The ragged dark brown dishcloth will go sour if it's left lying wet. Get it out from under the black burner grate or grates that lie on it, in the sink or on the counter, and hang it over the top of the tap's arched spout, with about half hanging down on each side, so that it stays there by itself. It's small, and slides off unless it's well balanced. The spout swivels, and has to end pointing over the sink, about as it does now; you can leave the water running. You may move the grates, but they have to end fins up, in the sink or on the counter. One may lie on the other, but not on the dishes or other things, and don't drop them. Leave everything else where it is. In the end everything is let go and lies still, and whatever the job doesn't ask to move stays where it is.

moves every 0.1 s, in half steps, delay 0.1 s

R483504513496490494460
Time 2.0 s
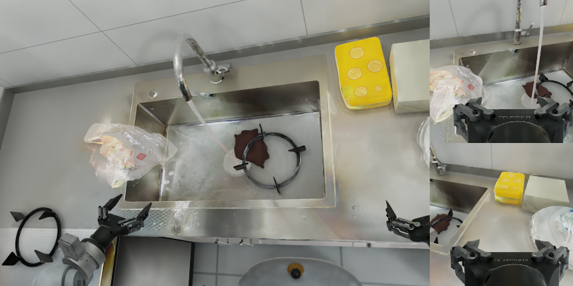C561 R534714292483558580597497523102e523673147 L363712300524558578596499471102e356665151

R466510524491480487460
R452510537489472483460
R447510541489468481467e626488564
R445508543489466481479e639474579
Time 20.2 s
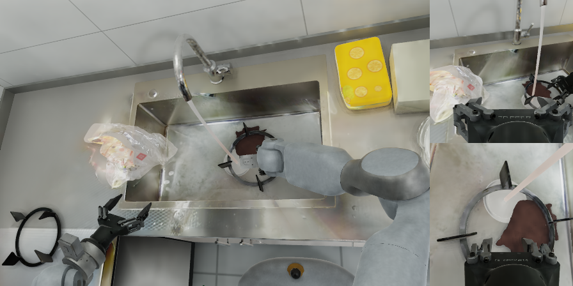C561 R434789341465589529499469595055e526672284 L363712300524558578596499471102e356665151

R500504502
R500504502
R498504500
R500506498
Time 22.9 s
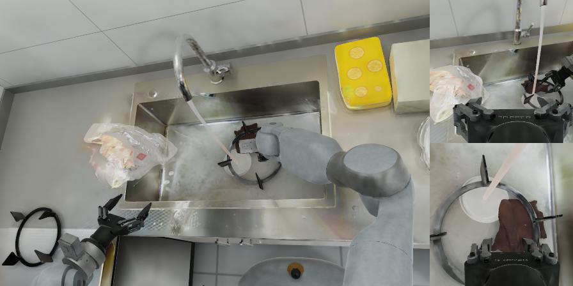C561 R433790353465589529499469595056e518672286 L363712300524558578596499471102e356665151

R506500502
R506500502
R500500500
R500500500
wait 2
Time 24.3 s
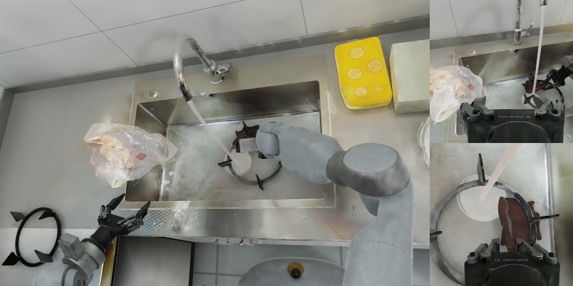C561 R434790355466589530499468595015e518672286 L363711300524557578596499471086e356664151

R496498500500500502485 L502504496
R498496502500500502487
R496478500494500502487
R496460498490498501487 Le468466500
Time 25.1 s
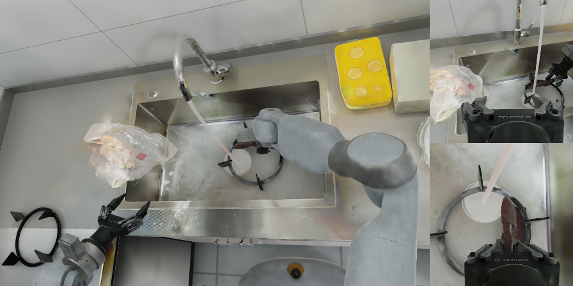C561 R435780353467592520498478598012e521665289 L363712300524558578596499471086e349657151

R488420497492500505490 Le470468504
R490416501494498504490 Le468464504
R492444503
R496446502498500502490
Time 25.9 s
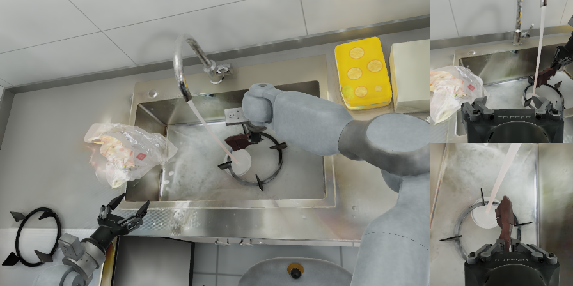C561 R435757351466593512498486599012e528653293 L363712300524558578596499471086e345652152

R502424502
R502422504
R502422500 Le480478505
R502418502 Le478476507
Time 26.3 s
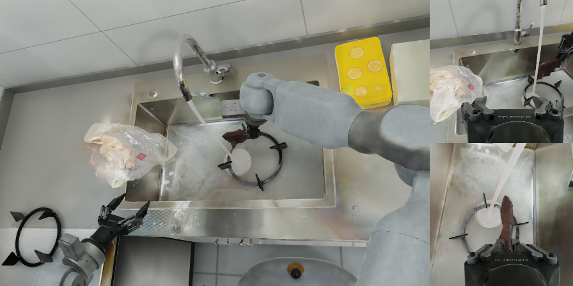C561 R437743351466593512499487599012e532647293 L363711300524557578596499471086e343650152

R500444502e512454507
R502444502502496502490e512450507 L512492507506500498500
R508436501502494500490 L523486514512502499500
R506420504504494502490 L529484516514504497500
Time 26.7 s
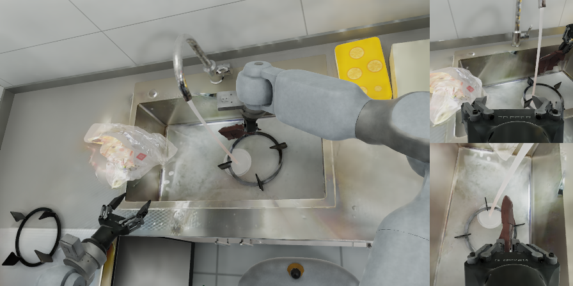C561 R438733350465593511497487599012e535639294 L365711301525555579595500470086e342649152

R500444502504496502490 L519490511510502499500
R500444502504490504490 L525488514512502499500
R502434496504482504490e514442497 L539478521520504497500
R506420504508480505490e518432495 L547474523522504495500
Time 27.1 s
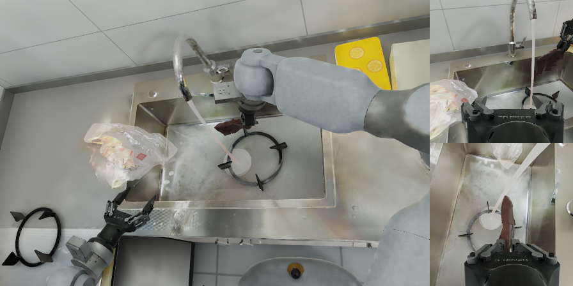C561 R439721350463592510491486599012e539632293 L371708304527547584595502468086e344651152

R504446504506488502490 L527486514514502497500
R502450500508484505490 L533484516516502495500
R500438494508474506490 L547476525524504496500
R502438502508478505490 L543478521522504495500
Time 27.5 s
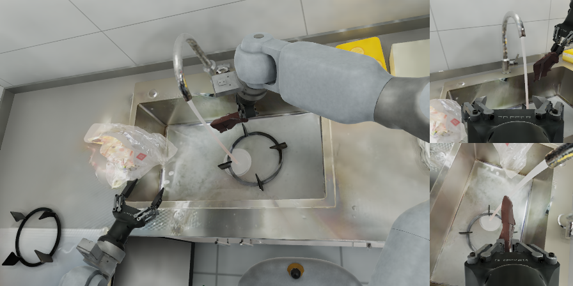C561 R440709349459591509479481596012e541623292 L379703308531533589594505465086e346656153

R502440504510478505490 L541480521522504495500
R502438500510472507490 L548476525526504496500
R502444502508478506490 L543480521520502495500
R500442504510478507490 L541480521520502495500
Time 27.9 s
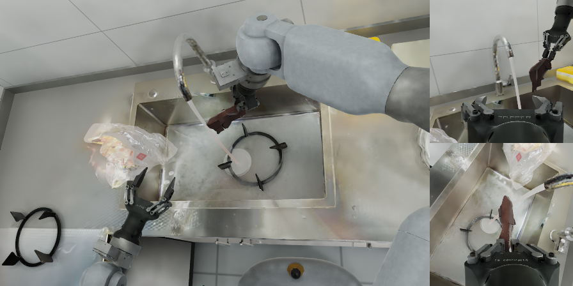C561 R441698349455589506463475589012e544617290 L389697313535516592592510463086e349665156

R500436500510474507490 L548472525526504496500
R502442504508480506490 L541480521520504495500
R502442504510478507490 L539482521520504493500
R502438500510472507490 L547476525526504494500
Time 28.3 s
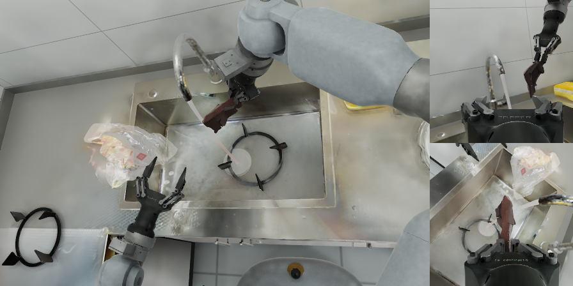C561 R442687348450587501448468579012e546613289 L401691319539497592591514462086e352675161

R500442504510478507490 L539484523520504495500
R502442506510480507490 L539484523520504495500
R502438500510474507490 L547476525526504496500
R500442504508478506490 L539484521520502495500
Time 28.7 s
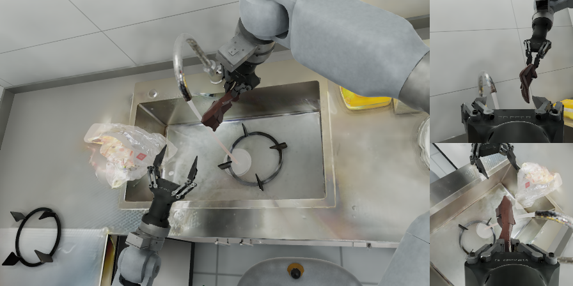C561 R442677348447585498437463568012e546611288 L410686323542481589590519461086e356684168

R500442502508478506490 L537484520520504495500
R500436498510474507490 L545478523524504494500e506542557
R498442502510478507490 L537484522520504495500e499532552
R498448504508480505490 L533490518516504497500
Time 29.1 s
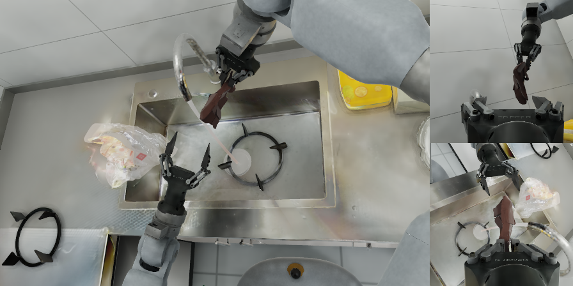C561 R443666347445583493428457554012e545608288 L420680328544465583589523462086e361694178

R498454500506480504490 L529488518516502497500
R498454502506484506490 L527490514514502495500
R498462502506488504490e492470495 L517494511512502497500e483512541
R498472502504490504490e492466495 L509498509508500497500e470504536
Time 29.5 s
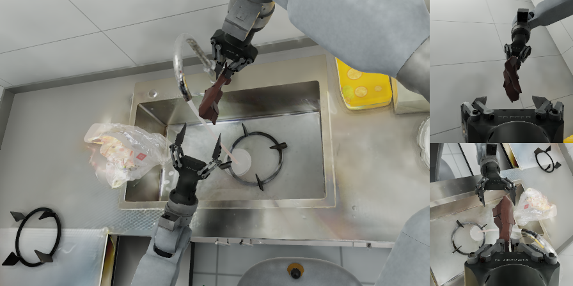C561 R444658347444582489423453543012e543606289 L427676331546455576589526462086e364700187

R500476502504492502490 L508500506506502498500
R502482502504492502490 L508500503504502498500
R498480500504492502490 L502500504504500498500
R496480500504494502490e492480497 L502500502504500496500e483500519
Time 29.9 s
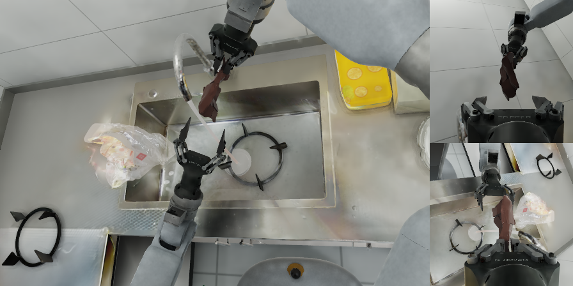C561 R444655347443581487421451537012e542602288 L430675333547450573588528463086e362701193

R496480498502494502490e492476495 L500502502e477498521
R498482500502494500490 L502502502504500500500
R498484500504494502490 L502500502504500498500
R496488500 L496502502
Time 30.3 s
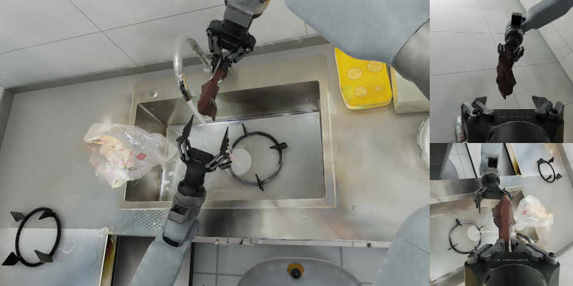C561 R444652347443581486420450533012e541599288 L432674334547448571588529463086e360702196

R498492500 L494506500e480494507
R496494500e496490498 L490506497e478494505
R496494500e496490500 L492506497
R498494500 L492506497
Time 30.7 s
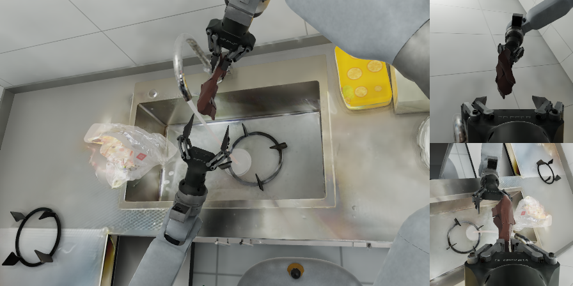C561 R444651347443581486420449533012e541598288 L433674334547447571589529463086e359702198

R496494498 L492506497
R498496498 L492504499
L496502500
hold
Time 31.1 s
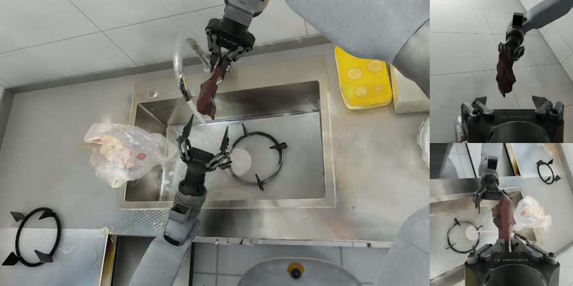C561 R444651347443581486420449532012e541598288 L432674334546447571589528464086e359702198

hold
hold
hold
L507488512496496502480
L515476523492490503480
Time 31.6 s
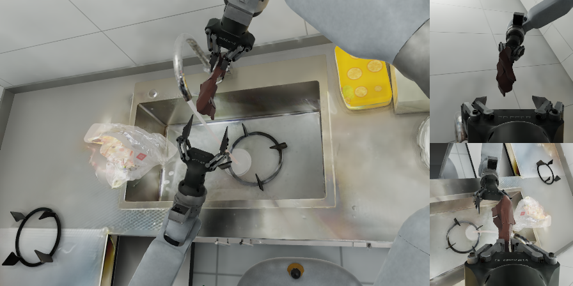C561 R444650347443581486420449532012e541598288 L432675335546449573589528464080e360702198

L520458527492486503486
L522454529490486503500e515510513
L520454525492488503500e505508522
L521458519496490504500
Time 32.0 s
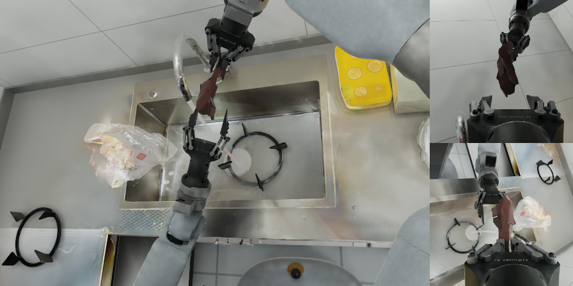C561 R444650347443581486420449532012e541598288 L436670341540456581591528470066e363704198

L511474511
L504486502e497502508
hold
hold
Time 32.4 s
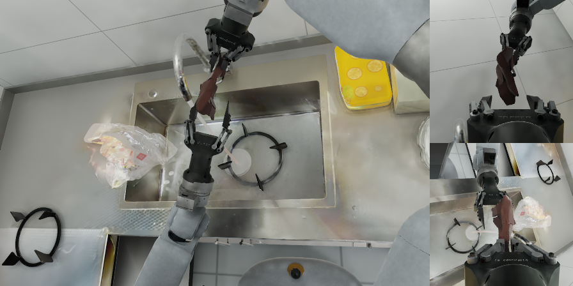C561 R444650347443581486420449532012e541598288 L437666343537458583592529473066e364705200

hold
L500498502500500500460
L500498500500500500460
L500498500500500500460
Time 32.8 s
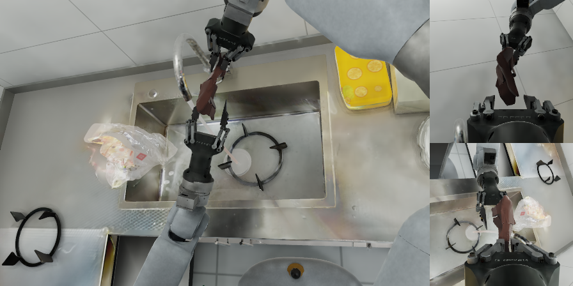C561 R444650347443581486420449532012e541598288 L437665343537458583592529473036e364705201

L500498500500500500464
L500500500500500500476
L500500500500500500490
L502500500500500500492
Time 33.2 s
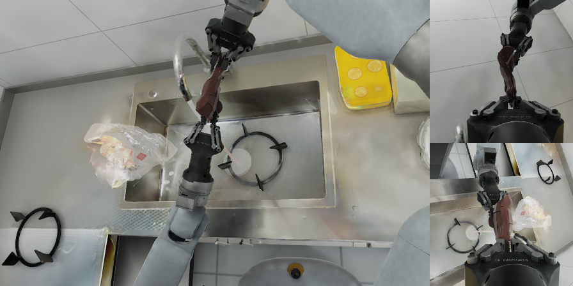C561 R444651347443581486420449532012e541597288 L437665343537458583592529473010e364705201

L502500500500500500492
L500500500500500500492
hold
hold
